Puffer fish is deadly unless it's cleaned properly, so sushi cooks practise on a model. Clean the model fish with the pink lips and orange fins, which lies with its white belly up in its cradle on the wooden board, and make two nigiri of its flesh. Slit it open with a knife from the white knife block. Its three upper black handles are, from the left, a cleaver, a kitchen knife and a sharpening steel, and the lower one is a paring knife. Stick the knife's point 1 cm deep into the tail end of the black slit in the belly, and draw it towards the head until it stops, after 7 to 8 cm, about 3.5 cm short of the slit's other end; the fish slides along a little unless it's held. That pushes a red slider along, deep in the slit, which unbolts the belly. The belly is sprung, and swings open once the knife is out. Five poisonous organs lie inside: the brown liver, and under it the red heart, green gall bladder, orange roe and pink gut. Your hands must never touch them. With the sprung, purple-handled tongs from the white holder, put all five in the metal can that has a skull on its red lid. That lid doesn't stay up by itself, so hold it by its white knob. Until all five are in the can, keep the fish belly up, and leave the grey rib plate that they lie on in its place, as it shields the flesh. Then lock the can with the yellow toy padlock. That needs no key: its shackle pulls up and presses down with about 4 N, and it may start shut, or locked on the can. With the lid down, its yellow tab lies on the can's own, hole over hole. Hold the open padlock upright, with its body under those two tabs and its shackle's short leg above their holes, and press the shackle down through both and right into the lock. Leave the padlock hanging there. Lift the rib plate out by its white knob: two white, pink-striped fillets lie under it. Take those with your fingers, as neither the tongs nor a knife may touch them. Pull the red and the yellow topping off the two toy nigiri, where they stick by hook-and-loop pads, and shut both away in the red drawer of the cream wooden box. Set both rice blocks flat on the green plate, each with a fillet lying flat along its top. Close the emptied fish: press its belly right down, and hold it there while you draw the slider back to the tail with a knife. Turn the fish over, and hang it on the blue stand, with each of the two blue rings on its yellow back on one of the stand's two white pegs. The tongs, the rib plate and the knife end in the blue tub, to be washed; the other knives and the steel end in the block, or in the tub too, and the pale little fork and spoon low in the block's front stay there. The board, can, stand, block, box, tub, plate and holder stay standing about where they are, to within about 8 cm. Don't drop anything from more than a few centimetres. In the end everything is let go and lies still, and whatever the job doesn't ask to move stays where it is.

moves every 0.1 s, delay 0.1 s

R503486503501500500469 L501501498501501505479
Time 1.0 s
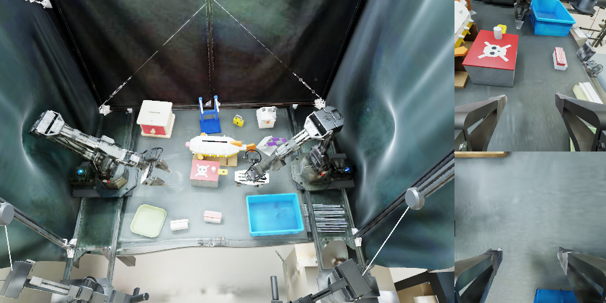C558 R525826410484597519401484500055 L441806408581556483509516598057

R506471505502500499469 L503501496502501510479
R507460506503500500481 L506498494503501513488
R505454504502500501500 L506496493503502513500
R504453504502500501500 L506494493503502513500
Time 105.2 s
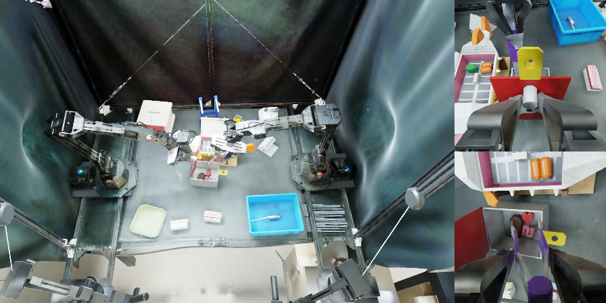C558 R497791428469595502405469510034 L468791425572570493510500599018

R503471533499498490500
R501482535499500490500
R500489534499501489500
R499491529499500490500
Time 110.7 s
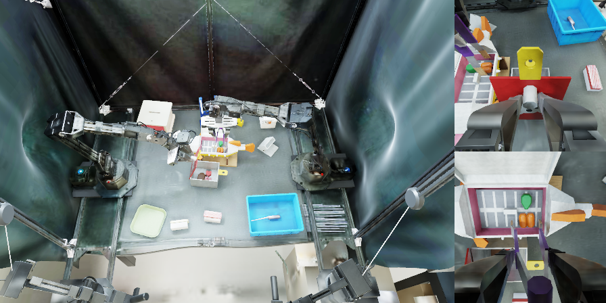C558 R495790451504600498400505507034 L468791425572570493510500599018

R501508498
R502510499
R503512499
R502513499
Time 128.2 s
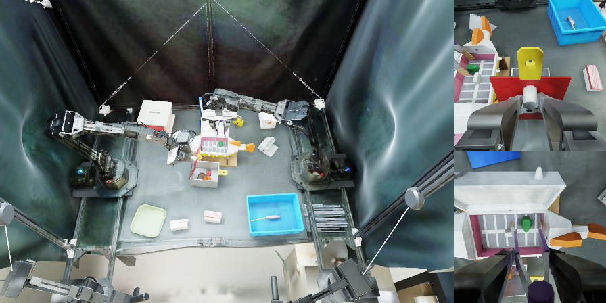C558 R496792462507600497400507507034 L468791425572570493510500599018

R497499500
R498501500
R499502500
R500503500
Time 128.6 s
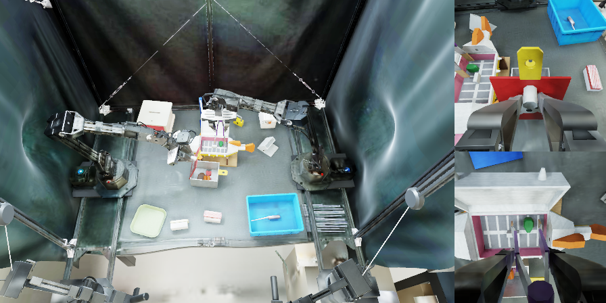C558 R495793462506600498400506507034 L468791425572570493510500599018

R500503500
R500503499
R500503499
R500501499
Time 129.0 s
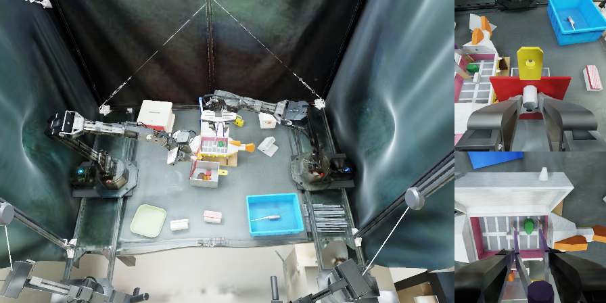C558 R495795462506600498400506507034 L468791425572570493510500599018

R501500500
R500498499
R500498500
R500497500
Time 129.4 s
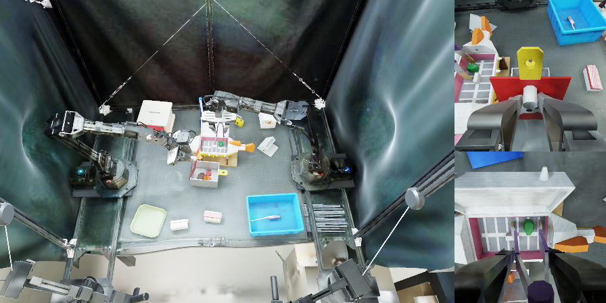C558 R496795462506600498400506507034 L468791425572570493510500599018

R500497500
R500497500
R500497500
R500497499
R500497500
R500497500
R500497500
R499497500
R500497500
R500497500
R500497500
R500497500
R500498500
R500497499
R500497500
R500497499
R500497500
R500497500
R500497500
R500497500
R500497500500500501481
R500497500500500501481
R500497500500500501487
R501497500500500500492
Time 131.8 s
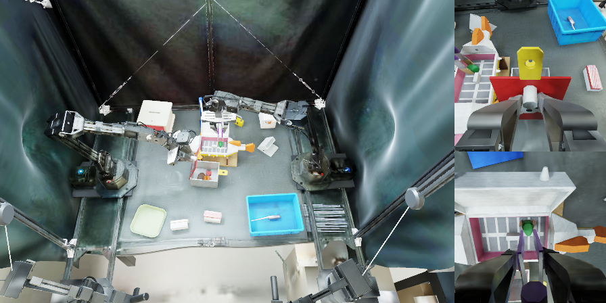C558 R495795462506600498400506507023 L468791425572570493510500599018

R501497499500500501492
R501497499500500501493
R501486499
R501475499
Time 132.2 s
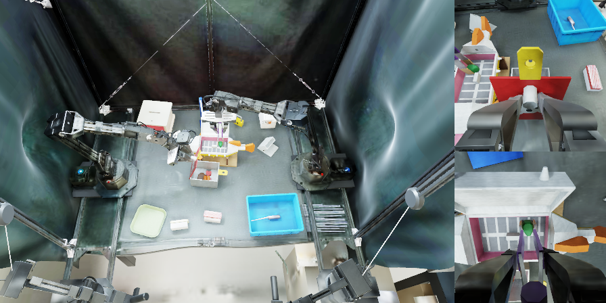C558 R496795462506600498400506507023 L468791425572570493510500599018

R503462496500500506490
R505455493501500512490
R503465480502500516490
R502482467502501515490
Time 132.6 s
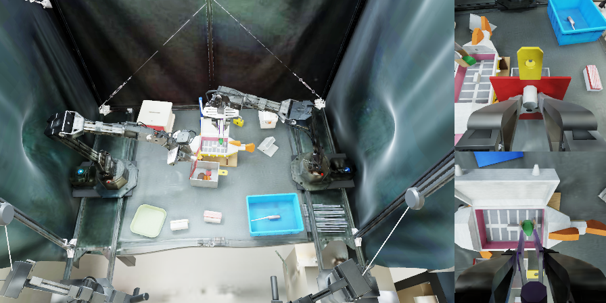C558 R498784459495600499400495508022 L468791425572570493510500599018

R500494468501500511490
R498499461500499510490
R499501460500500511490
R498500466500500510490
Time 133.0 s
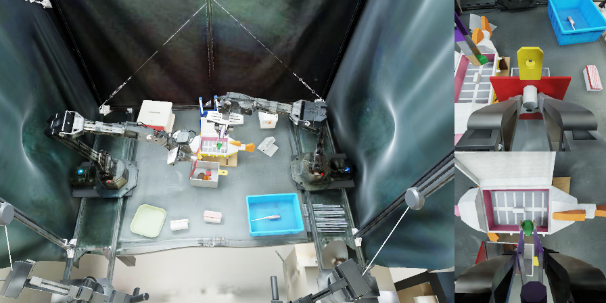C558 R497785449485599500402485510022 L468791425572570493510500599018

R498500463501499510490
R498502462501500510490
R498500466501499509490
R497504464501499509490
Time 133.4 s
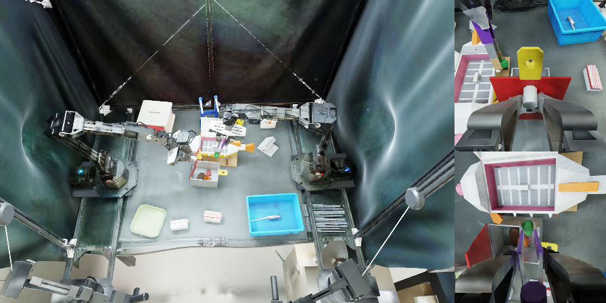C558 R497787436474597501404474510022 L468791425572570493510500599018

R497508464501500510490
R497506470501499508490
R494513481500499505490
R490522491500499504490
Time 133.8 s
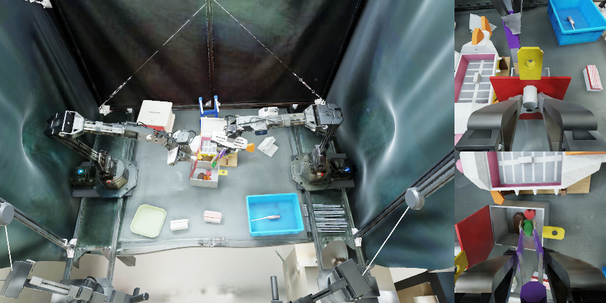C558 R495790428467594502406467511022 L468791425572570493510500599018

R489529496
R490529496
R491525496
R494517497
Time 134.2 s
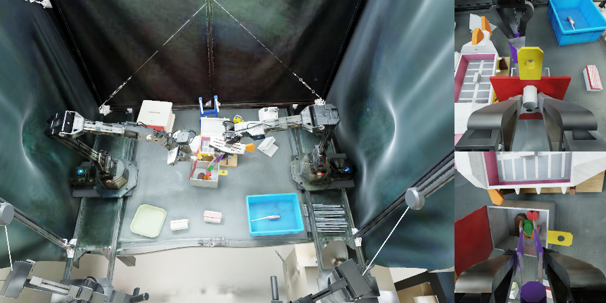C558 R492799428465594502407465511022 L468791425572570493510500599018

R495514496
R495513497
R495513497
R496511497
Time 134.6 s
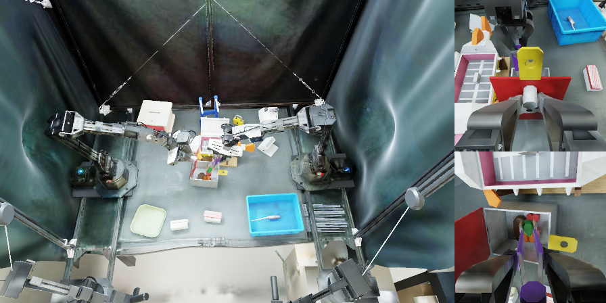C558 R491803428465594502407465511022 L468791425572570493510500599018

R497510497
R497509496
R497508497
R497508497
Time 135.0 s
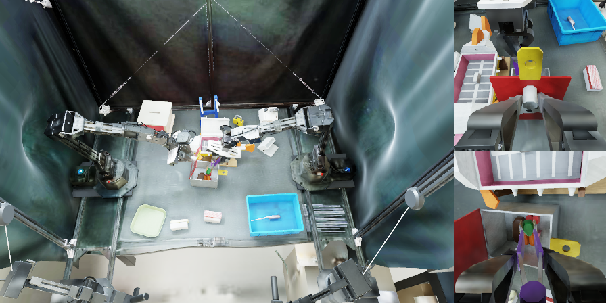C558 R490805428465594502407465511022 L468791425572570493510500599018

R497508497
R498506497
R499503497
R500503497
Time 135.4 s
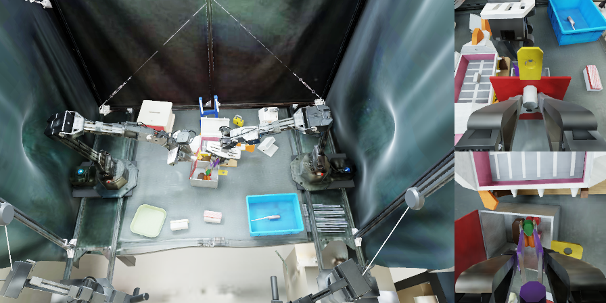C558 R489807428465594502407465511022 L468791425572570493510500599018

R500502497
R500503497
R499502497
R499502497
R499502497
R499501497
R499502497
R499501497
R499501497
R499501497
R500501497
R500501497
R499501498
R499501497
R500501497
R499500497
R500501497
R499501497
R499501497
R499501498
R499501497
R499500497
R500500497
R500500498
hold
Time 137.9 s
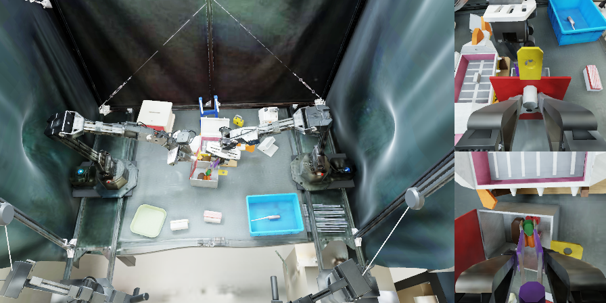C558 R489807427465594502407465510022 L468791425572570493510500599018

hold
R500500498500500500514
R500501499500500499510
R500500499500500500505
hold
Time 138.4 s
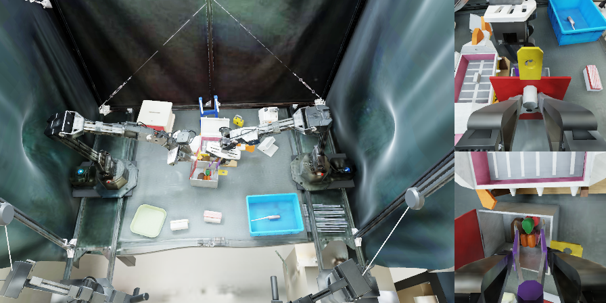C558 R489808427465594502407465511034 L468791425572570493510500599018

hold
hold
R505485498
R510471499
R507471498
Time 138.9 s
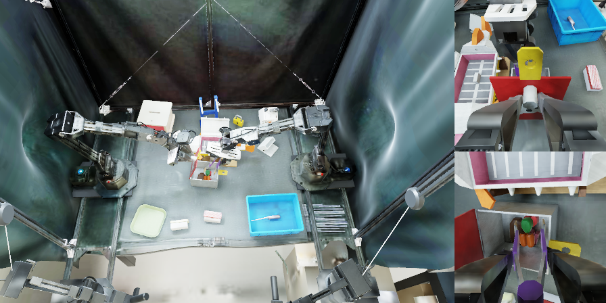C558 R491805427467594502406467510034 L468791425572570493510500599018

R507466498
R509461498
R507467498
R510468493502496502500
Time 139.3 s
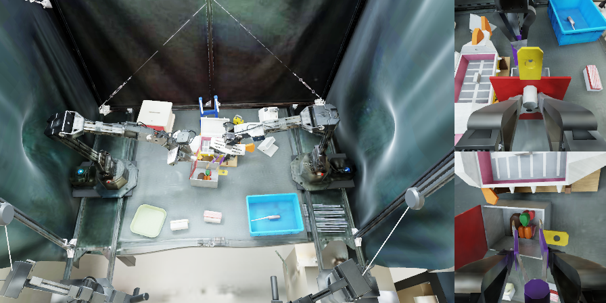C558 R495795427467594503406467510034 L468791425572570493510500599018

R515466487503492502500
R519473479506486503500
R520482475508481504500
R522493473509479502500
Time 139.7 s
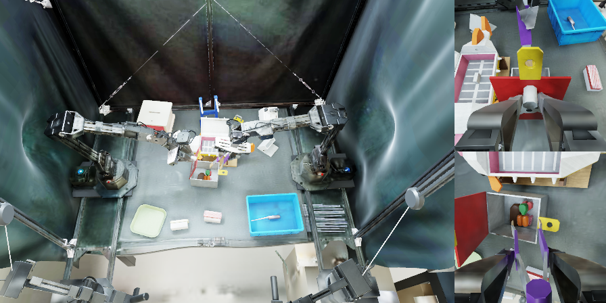C558 R501788421464593503407465496034 L468791425572570493510500599018

R523498473509479502500
R523499474509479502500 L508503499501501508500
R523498474510478502500 L516506499501501516500
R523499474510478502500 L521508497502502521500
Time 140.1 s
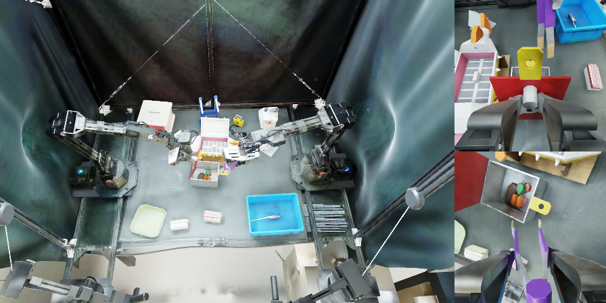C558 R509787411462592504412465468034 L470792425566575493510501600018

R523500473510479502500 L522510497503502522500
R523500474510479502500 L521512497503502523500
R523500473510478501500 L519514497503502523500
R522500474510478501500 L518516497503502523500
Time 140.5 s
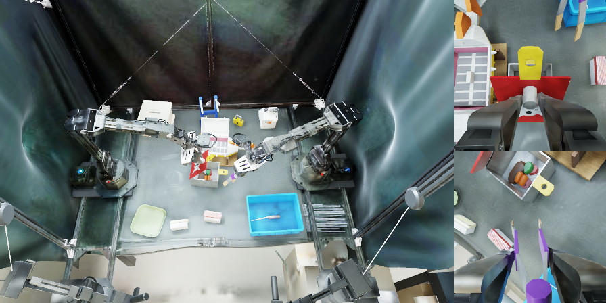C558 R516787401458591504425468443034 L478796425543590495510501599018

R523500474510479501500 L516517497503502523500
R523501474510479501500 L514519497503501523500
R523501474510479502500 L512520498503501524500
R523500474510479502500 L510521498503501524500
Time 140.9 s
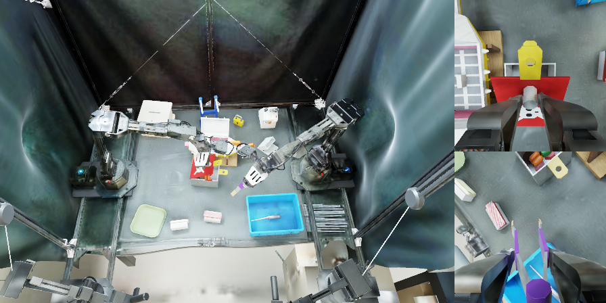C558 R524787391456590503442474423034 L484803424517598498510500599018

R523501474510479501500 L508521498502501524500
R523501474511478501500 L505520498502501522500
R522500475510479502500 L503517499502501519500
R523501474510479502500 L501515498502501517500
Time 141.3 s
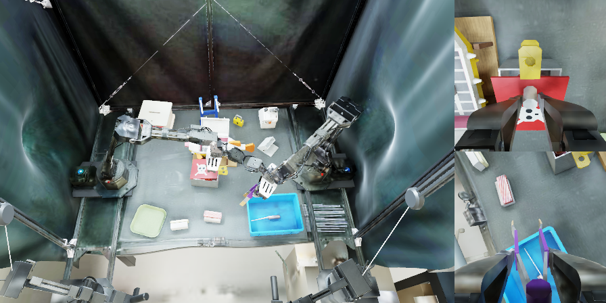C558 R532787382454589501465483408034 L487811424492600500510501599018

R523502474510479502500 L500514498502501517500
R523509474511479501500 L499508499502501511500
R522516475511479501500 L497501499502501506500
R517529481509484501500 L497499499
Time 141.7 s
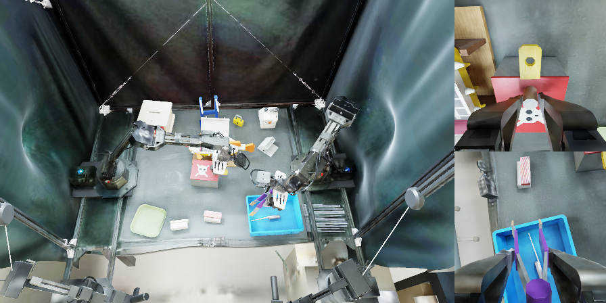C558 R540788372452588499490493401034 L488814424479598502510501599018

R511538486507488501500 L497499499
R505531493504494500500 L497499499
R502533498503497500500 L497499499501501501525
R500538500 L497499498501501501525
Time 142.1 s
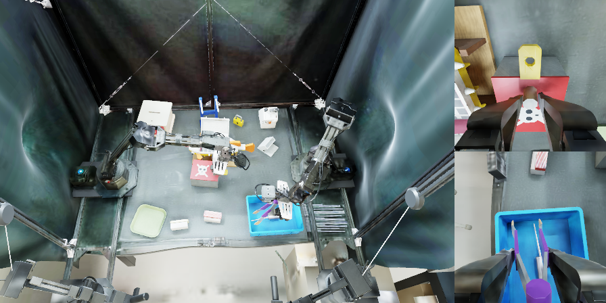C558 R543799369451587498500498400034 L488815424478598502511500599027

R500534500 L497497499501501501516
R501530500 L496497498
R500529500 L497497498
R505530502 L497496498
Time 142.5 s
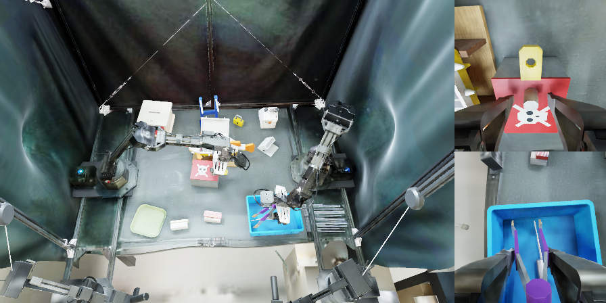C558 R543809368451587498500498400034 L488815424478598502511500599042

R509526502 L497497498
R514523503 L492487497
R517522505 L487477497
R517522507 L483468497
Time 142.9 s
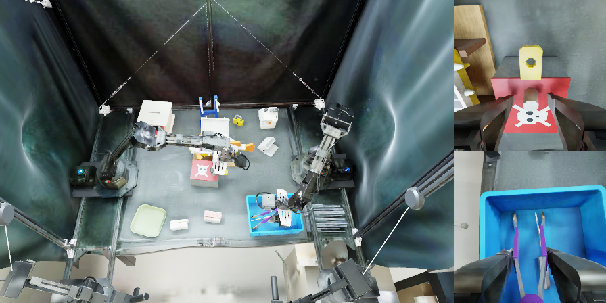C558 R547816368451587498500498400034 L487814424477597502511500599042

R516523506 L481463496
R510517505 L485472498
R508516505 L486474498500500501500
R507516505 L486476498
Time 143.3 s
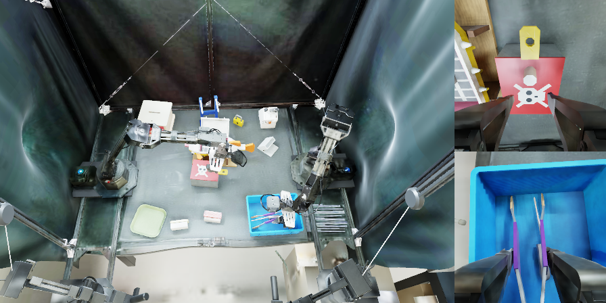C558 R551821369451587498500498400034 L483807424477597502510500599042

R507517505 L487475497
R505514505 L489478497
R505513505 L491483497
R504512504 L493488497
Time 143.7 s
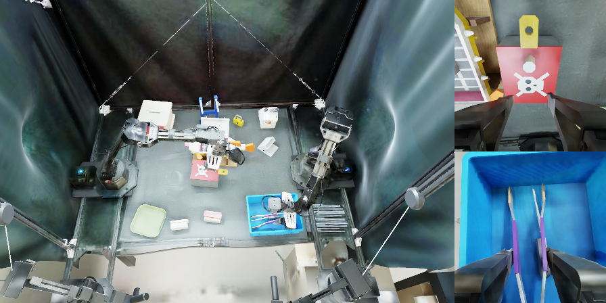C558 R552826369451587498500498400034 L481802424476597502510500599042

R504511505 L494490497
R504511505 L494490497
R503510504 L494491497
R503510505 L495491497
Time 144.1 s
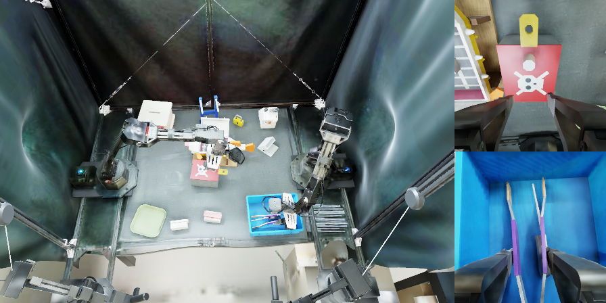C558 R553828369451587498500498400034 L481802424476597502510500599042

R503510504 L495491497
R503509504 L494491497
R503507504 L494491497
R502506505 L495491497
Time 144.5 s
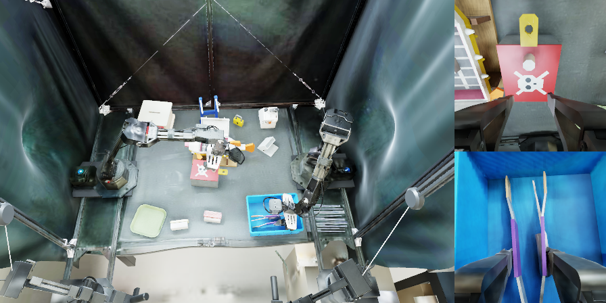C558 R553829369450587498501498400034 L481802424476597502510500599042

R502505505 L494491497
R502506505 L494491497
R502505505502501499511 L494491497
R502505505502501499511 L494491497
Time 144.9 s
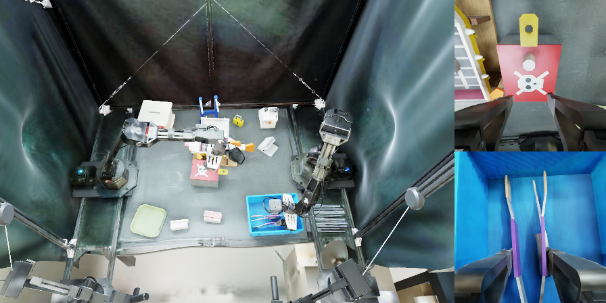C558 R553829369450587498501498400038 L481802424476597502510500599042

R502505505502501499506 L494491497
R502505505 L494491498
R501505505 L495490497
R502504504 L494491497
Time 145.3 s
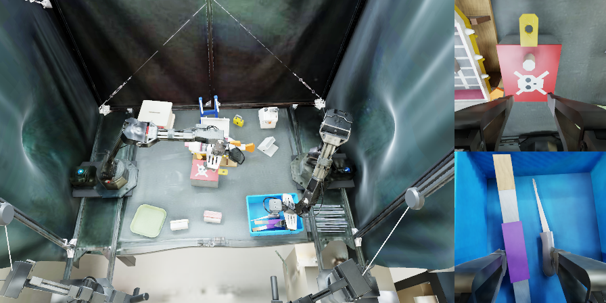C558 R554829369450587498500498400044 L481802424476597502510500599042

R502504504 L494491497
R501504504 L495491497
R502504504 L494491497
R502504504 L494491497
R502505505 L494491497
R501504504 L494491497
R502504504 L494491497
R502504504 L496493497
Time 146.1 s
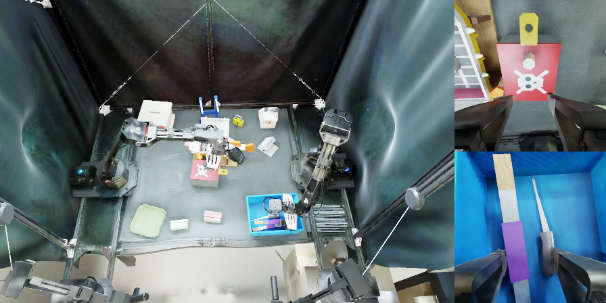C558 R554829369451587498500498400044 L481801424476597502510500599042

R501504504 L496495498
R502504504 L496495498
R502505504 L496495498
R502505505 L496495498
R501504504 L496495497
R501504505 L496495497
R502505505 L496495498
R501504504 L496495498
R501504505 L496495498
R501504504 L497496498
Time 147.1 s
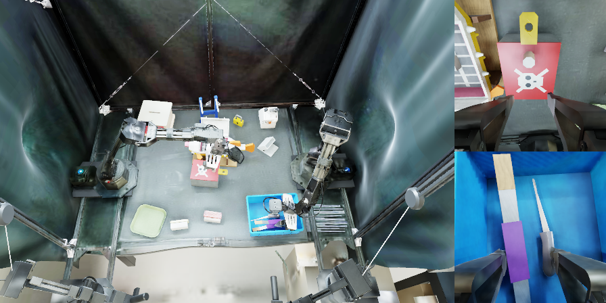C558 R554829369451587498500498400044 L480800424476597502510500599042

R502504504 L498498498
R502504504
R501504504
R502504504
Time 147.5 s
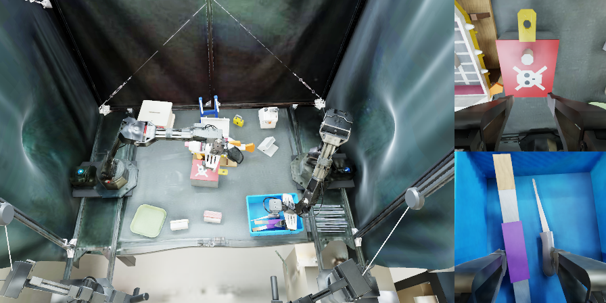C558 R554829369451587498500498400044 L480800423476597502511500599042

R502504504
R502504504
R501504504
R503489504 L492501488500499499512
R504474504 L484502478501497497512
R504461501 L479502468500496495507
R502469498 L486502475500498496500
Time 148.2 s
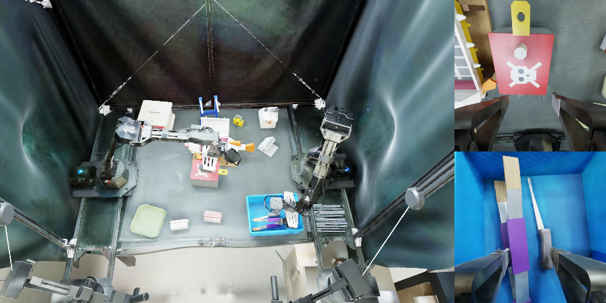C558 R555822372451587500500501400044 L474800416480598502507499600054

R502467498 L485503477500498497500
R501463500 L482505476500496497500
R501456500498501500500 L479505471500495496500
R501467499 L485504477500498497500
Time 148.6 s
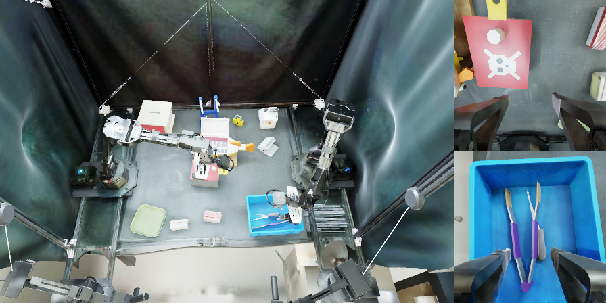C558 R556811372452588500500500400044 L469800409484599502502498600054

R498472508497502497507 L484505476500498497500
R495474519497504495507 L481506474500496497500
R491472529497507493500 L478506469500495496500
R491480520497506496500 L485505478500498497500
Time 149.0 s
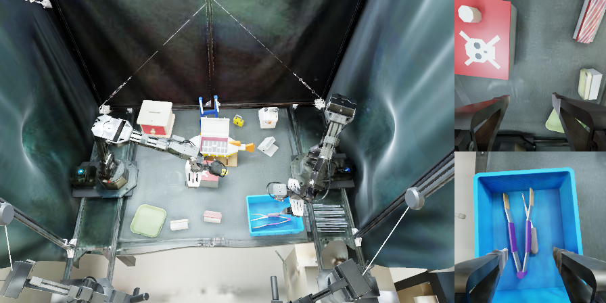C558 R556803378457590500497498400050 L462801400489599501497498600054

R490488523497507495500 L486506477500499497500
R490493529497507493500 L484507477500496497500
R486494539497510491500 L479507471500496497500
R490497530498508493500 L484506477
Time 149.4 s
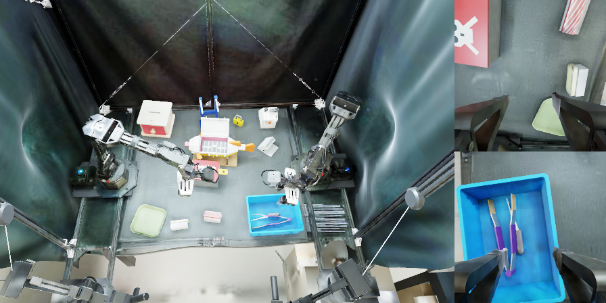C558 R552799389464593499488494401050 L455802390494600500493499600054

R491499530498508493500 L487509479501498498500
R492499532497507492500 L488513479501497498500
R489500541497509491500 L487517475501497498500
R491500532498508493500 L491513480
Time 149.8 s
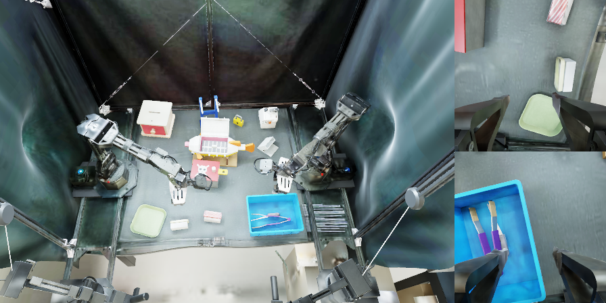C558 R550798399471596498482493402050 L451804383497600500489500599054

R493500530498507492500 L496517486
R492499532497507492500 L501521489501499499500
R488497540496510491500 L501526488
R489496528497508494500 L500524491
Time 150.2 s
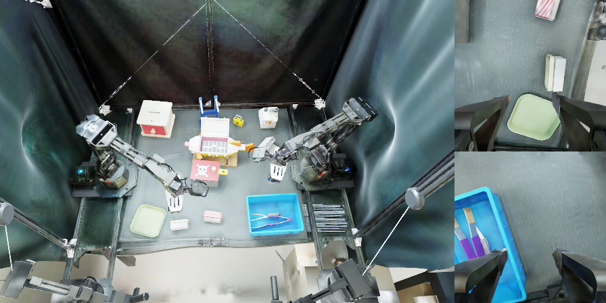C558 R548799411481598498473493404050 L450808377501600499487501599054

R488496528497507494500 L502525492
R487495530497506493500 L504529493
R485495539496509492500 L504533491502500502500
R488495529497508494500 L502526493
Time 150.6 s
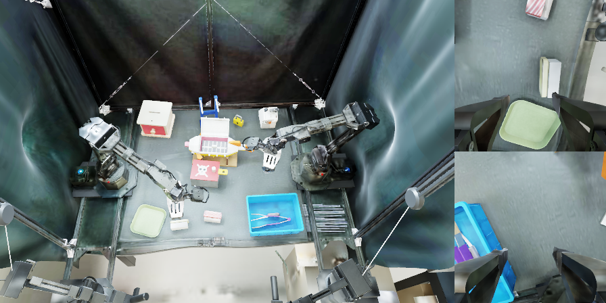C558 R545798423491599496463493407050 L451815373501600499487501599054

R488496528497507494500 L500518497502500503500
R486494531496507493500 L499512501502500503500
R485494540496509492500 L500510501
R488495531497507495500 L500509501
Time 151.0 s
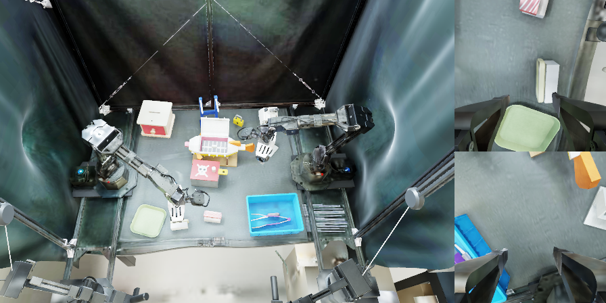C558 R542797433498600493456493410050 L451816373500600500488500599054

R489495530497506494500 L500510502
R487495533497507493500 L500509501
R486495541497509492500 L500509501
R488495531497507495500 L500509501
